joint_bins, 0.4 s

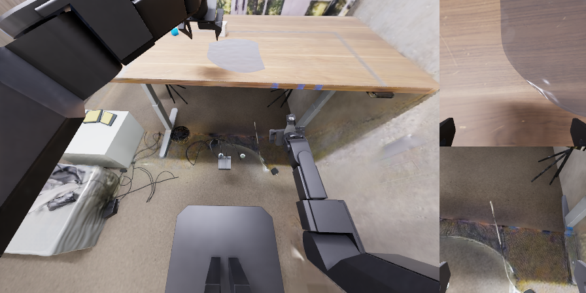R joints -5 10 1 -86 1 1 34, 607 -275 -200, 84 -9 -53, 1 -98 19, 99. L joints 83 -13 -71 60 67 36 -74, 787 92 114, 50 -5 -87, -11 -99 0, 91. Torso joints 120. Base. Camera 217 25 315, 50 1 -87, 2 -100 0

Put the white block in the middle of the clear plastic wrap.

128 128 128 128 128 128 128 252 128 128 128 128 128 128 128 233 128 144 124 128
